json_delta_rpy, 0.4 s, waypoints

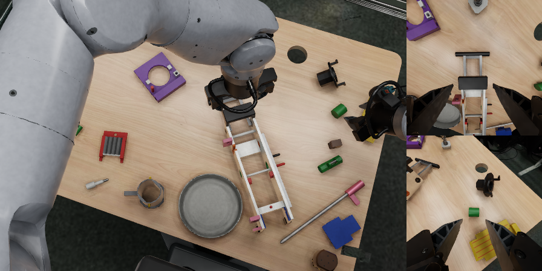R 501 -192 62, 29 42 -86, 83 -56 1, 44. L 419 54 97, -8 -5 -100, 58 -81 0, 77. Camera 93 23 937, 27 9 -96, 33 -95 0

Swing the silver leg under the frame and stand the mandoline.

{"right": {"position": {"x": 4.5, "y": 7.6, "z": -14.7}, "rotation": {"roll": -0.6, "pitch": 0.4, "yaw": -0.1}, "grip": 0.56}, "left": {"position": {"x": -0.1, "y": 0.1, "z": 0.0}, "grip": 1.00}}
